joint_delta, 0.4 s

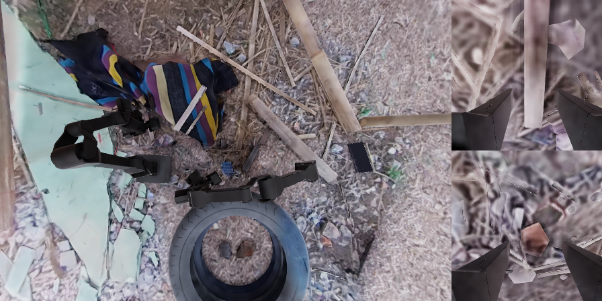R joints 9 149 123 -61 6 68, -75 117 29, 10 6 -99, 53 -85 0, 54. L joints 108 99 33 -24 0 -2, 207 433 6, -1 0 -100, 29 -96 0, 43. Camera 53 4 834, 5 0 -100, 0 -100 0

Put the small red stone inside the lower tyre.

R501504498507503496501 L499509497512500504499
